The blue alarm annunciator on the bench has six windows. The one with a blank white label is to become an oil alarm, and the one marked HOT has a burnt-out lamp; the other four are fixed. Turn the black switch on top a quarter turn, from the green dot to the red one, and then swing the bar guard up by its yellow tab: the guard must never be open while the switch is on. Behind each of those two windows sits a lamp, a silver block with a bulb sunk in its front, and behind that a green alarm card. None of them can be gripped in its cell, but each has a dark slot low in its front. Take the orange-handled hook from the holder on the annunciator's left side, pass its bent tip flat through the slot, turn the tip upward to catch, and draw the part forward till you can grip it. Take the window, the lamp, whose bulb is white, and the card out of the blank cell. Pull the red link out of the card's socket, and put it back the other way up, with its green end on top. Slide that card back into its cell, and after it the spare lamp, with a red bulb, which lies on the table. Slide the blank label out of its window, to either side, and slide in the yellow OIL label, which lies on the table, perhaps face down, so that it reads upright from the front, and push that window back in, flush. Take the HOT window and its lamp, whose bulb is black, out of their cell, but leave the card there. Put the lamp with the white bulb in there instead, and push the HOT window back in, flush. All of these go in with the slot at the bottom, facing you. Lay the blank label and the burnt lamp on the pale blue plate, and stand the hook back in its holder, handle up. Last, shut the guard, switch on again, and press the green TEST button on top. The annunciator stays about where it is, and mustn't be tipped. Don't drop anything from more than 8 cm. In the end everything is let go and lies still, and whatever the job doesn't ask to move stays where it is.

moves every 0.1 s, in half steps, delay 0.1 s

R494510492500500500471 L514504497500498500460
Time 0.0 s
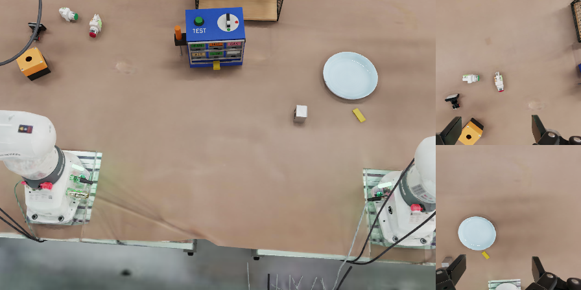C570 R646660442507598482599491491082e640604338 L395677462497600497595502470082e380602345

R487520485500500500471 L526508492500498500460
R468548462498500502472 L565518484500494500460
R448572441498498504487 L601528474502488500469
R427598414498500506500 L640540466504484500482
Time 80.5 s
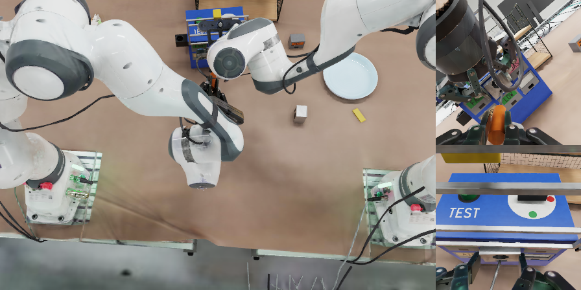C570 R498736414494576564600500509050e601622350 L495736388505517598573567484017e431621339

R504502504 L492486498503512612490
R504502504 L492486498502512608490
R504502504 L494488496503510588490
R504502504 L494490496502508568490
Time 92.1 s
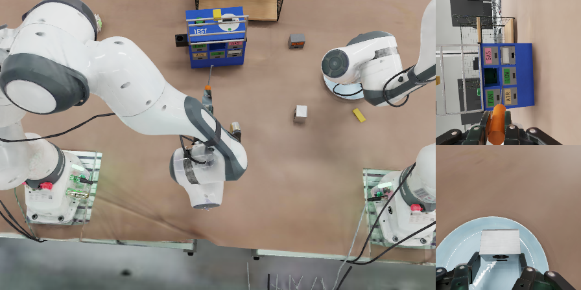C570 R616755403553577537556502417050e627604334 L493736376499517598499598483017e434623334

R490542507 L609568576
R493528512 L576548564
R495518514 L553528549500508500490
R499510514 L536512530500508500490
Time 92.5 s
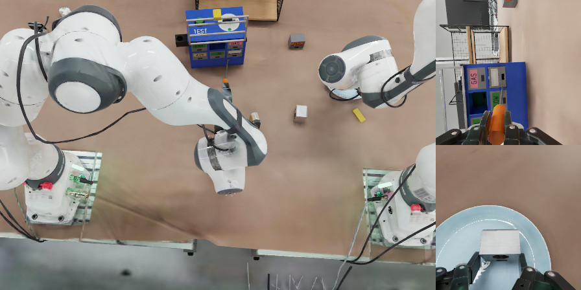C570 R615761402552577536555502416050e627606339 L505745387497517599499599483017e442634339

R499510512 L527504518498510500490
R499510512 L525500509498510500490
R499510512 L524502505498510500490
R499510512500502498524 L524502505498510500490
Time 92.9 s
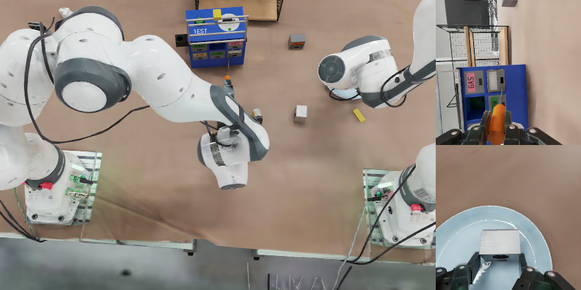C570 R615761402552577536555502416050e627606340 L506745390496516599498599484017e443635340

R499510510500502498524 L524502503498510500490
R494498504500502498524 L522502503498510500490
R490486497500500498515 L522502503498510498490
R483456487 L518500503498508498490
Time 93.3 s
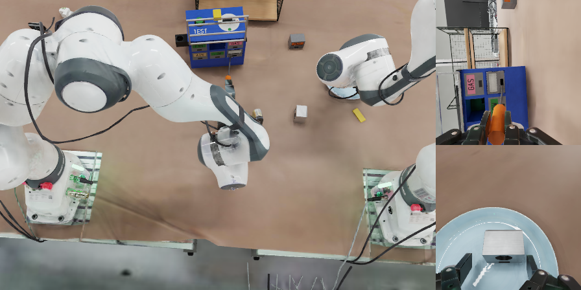C570 R615761404553577536554502416072e626607341 L507746390498517599498599483017e443635340

R479430477 L510500503
R468412472498498500500 L504498504
R460396472498492500500 L500496502
R436400476498478500500 L498496500
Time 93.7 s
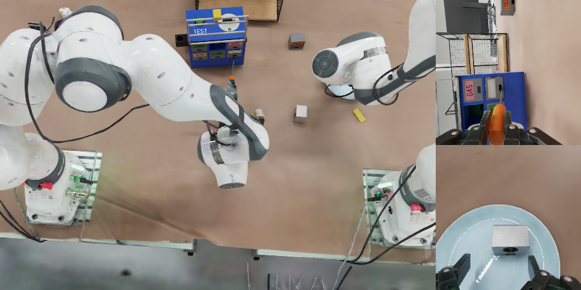C570 R610757404552577535554502416074e626606338 L509746391501517598498598483017e443635340

R419412477496468500500 L498494500
R386426475494454502500 L498494498
R358434476490444505500 L498494498
R339438483490438505500 L498494498
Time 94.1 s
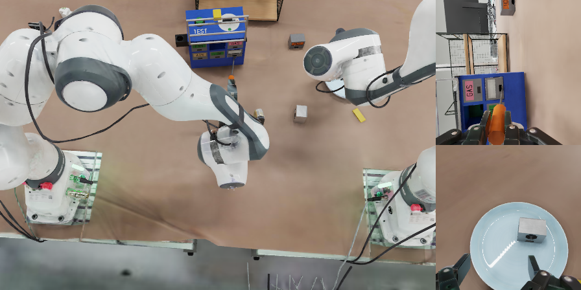C570 R595747403545578543567501426074e625602329 L509746391501517598498598483017e442635340

R327436492492434504500 L498496498
R323438496494434502500 L498498498
R324442498496432502500 L496498498
R322448500500432500500 L496500498
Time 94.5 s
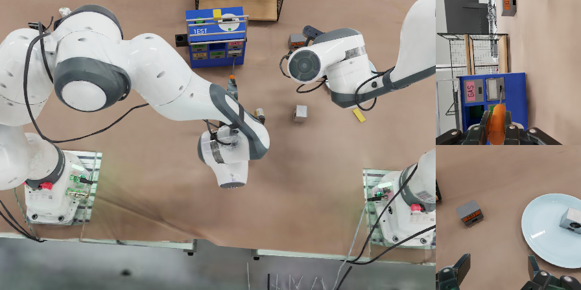C570 R569739403528580553587501452074e622602325 L510746391501517598499598483017e442635340

R318456505502430498500 L496500498
R314468509504432498500 L496500498
R310478513504434496500
R321490516502444496500
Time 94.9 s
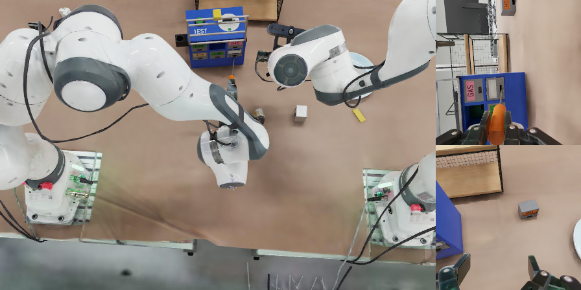C570 R543731405509577563599502483074e619603328 L509746391501517598498598483017e442635340

R329498520502452496500
R365504518500468496500
R397506516500480496500e457536547
R438502510500488496500e471522524
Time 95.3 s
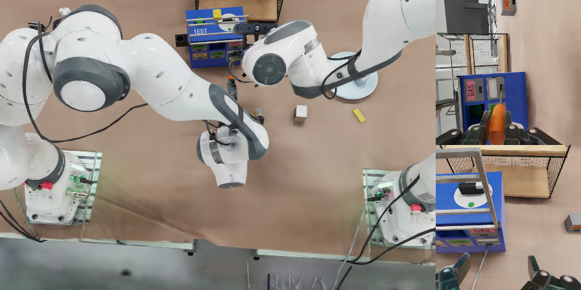C570 R520731408496576565600501504074e613609337 L509745391501517598498598483017e442635340

R466496504500492498500
R486488501502494498500
R494484498502494498500
R498482498502494498500
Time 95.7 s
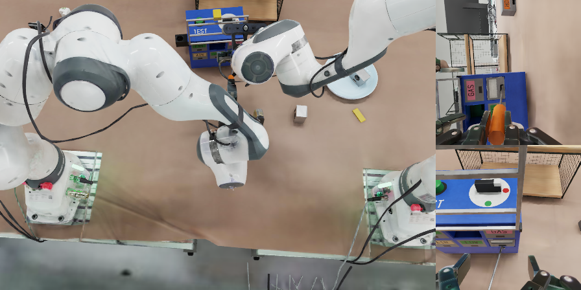C570 R514733409495577564600501506074e609612341 L509745391501517598498598483017e442635340

R498484496502494498500
R498484496
R500486496
R502488496
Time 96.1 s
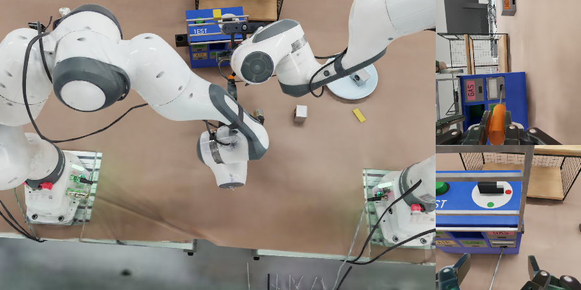C570 R514733409495577564600500508074e609612341 L509745391501517598498598483017e442635340

R504490496
R506492496
R506496496
R508500496
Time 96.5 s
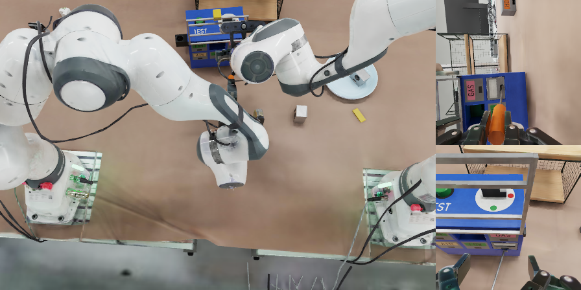C570 R513731409494576565600500509074e610611340 L509745391501517598498598483017e442635340

R508504494
R508506494
R506504496
R504502498
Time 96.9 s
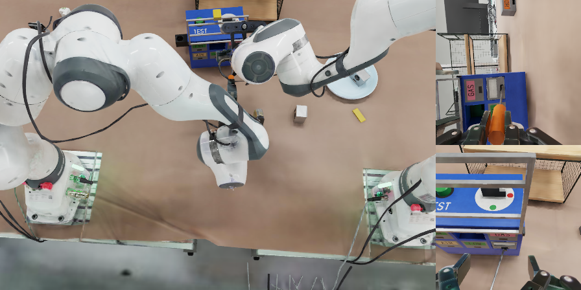C570 R514731409494576565600500509074e610611340 L509745391501517598498598483017e442635340

hold
hold
hold
hold
hold
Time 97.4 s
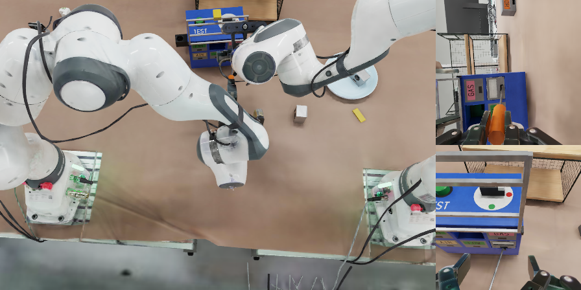C570 R514731408494576565600500509074e610611339 L509745391501517598498598483017e442635340

L500500502
L498500502
L498500506
L498500508
L499500510
L499500514
L499500516
L499500520
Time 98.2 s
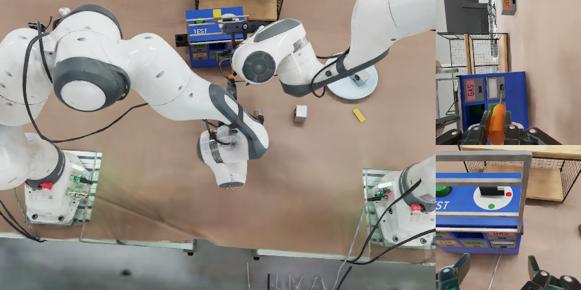C570 R514731408494576564600500508074e610611339 L509746391501517599498598483017e442635340

L499500518
L501500516
L503500514
L505500510
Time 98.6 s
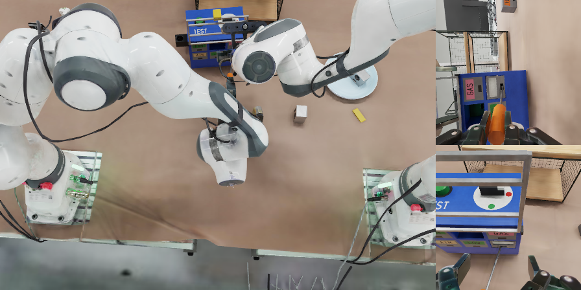C570 R514731408494576564600500508074e610611339 L508746393500517599498598483017e442635341

L505500510
L505500510
L504500508
L504500504
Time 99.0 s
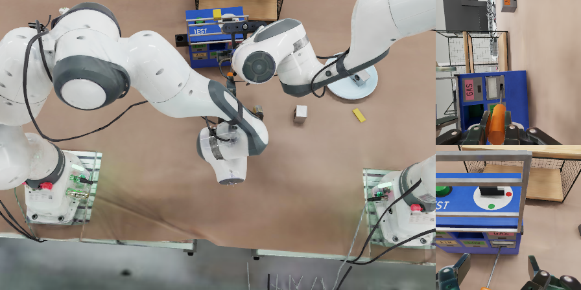C570 R514731408494576564600500508074e610611339 L508746394500518598498598482017e442634341

L502500500
L502500498
hold
hold
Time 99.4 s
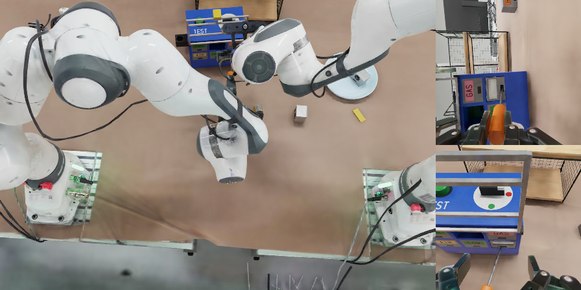C570 R514731408494576564600500508074e610611339 L509746394500518598498598482017e442634341

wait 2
L500500496502500492490
L500500496501498484490
L500502496499496456490
R500502500 L500504496498492434490
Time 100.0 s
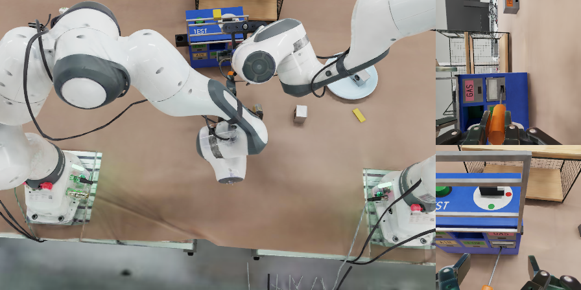C570 R514731408494576564600500508074e610611339 L509746394501517598503598483017e442634341

R498518504 L500508496495490410490
R498532508 L500508498494488394490
R497558518 L498508500493486384490
R494582526 L496508500491484380490
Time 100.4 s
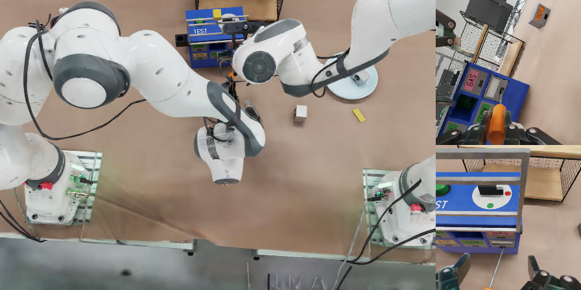C570 R515732408495576564600500508074e610611340 L509747394505517598547586482017e441634342

R490592535 L496506500491486388490
R482594537 L498506498492486394490
R472576538 L499504490493490418490
R468558538 L501504484494492438490
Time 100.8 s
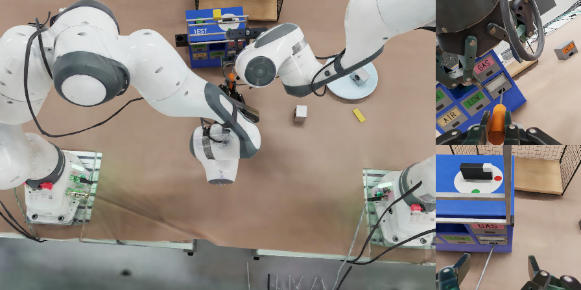C570 R518742411496577564600498508074e608615345 L509748393508517598587546484017e441634342

R466540532 L501502478498494462490
R468528528 L501500476499496480490
R471520520 L501498480501496490490
R473516516 L499498482502496494490
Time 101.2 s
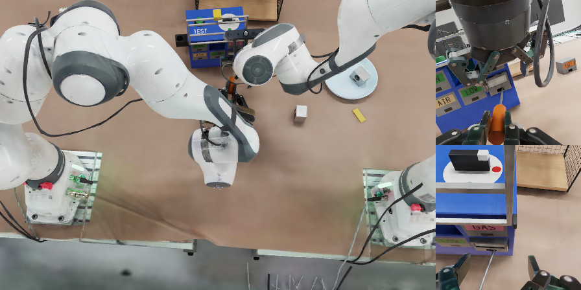C570 R517747414496578563600499508074e606619349 L510749391510518598595528485017e441634342

R475514513 L495498488502496496490
R475514513 L495498490
R477516513 L496498492
R477516513 L496498492
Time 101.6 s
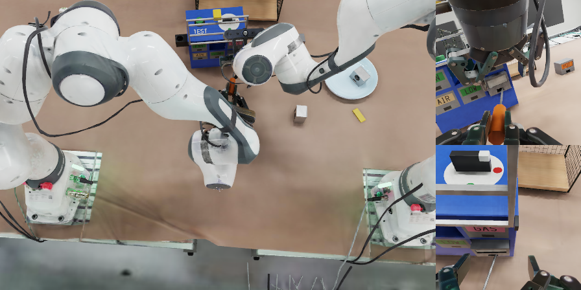C570 R516747415496577563600499508074e606619350 L510749390511519598595527485017e441634342

R479516509 L496498492
R484514507 L496498494
R490508505 L494502496
R496500504 L494504500
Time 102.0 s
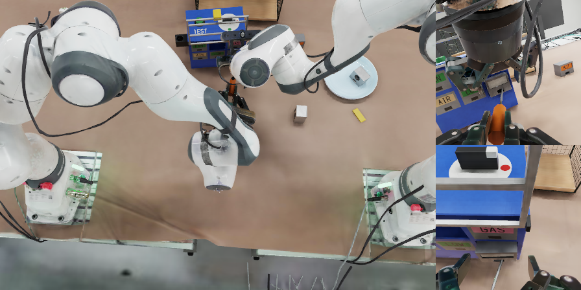C570 R513749416494577564600500508074e604621351 L510748389511518598595526485017e441634342

R502496502 L494504500
R504494500 L494504502
R506494498 L496504502
R506494498 L500502504
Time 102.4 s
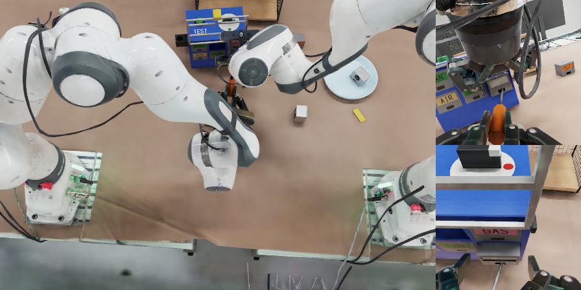C570 R513749416494577564600501508074e603622351 L509748388510517598596526486017e441635342

R506494498 L502502504
R506494498 L502502504
R506494498 L502502504
R506494498 L502502502
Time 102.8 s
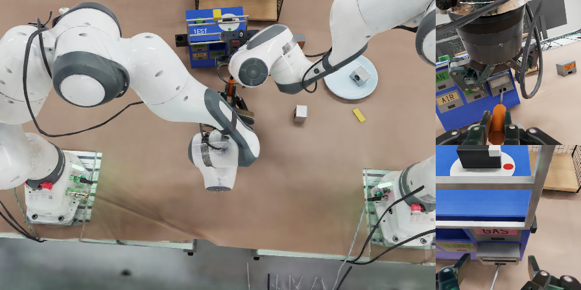C570 R513749416494577564600501508074e603622351 L509748389509517598596526486017e441635342

R506494498
R506494498
R506494498
R506496498500500498462
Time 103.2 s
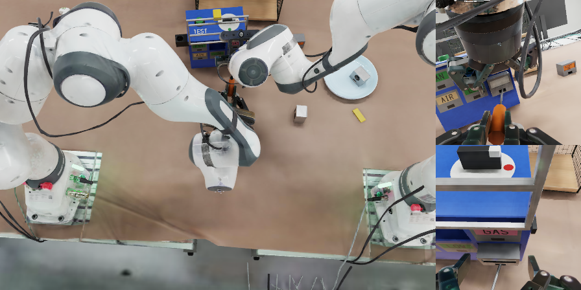C570 R513749416494576564600501508074e603622351 L509749389509518598596525487017e442635342

R506498496500500498462
R506500496498500498463
R506500498498500498478
R506502500498502498485 L498500502500502508490
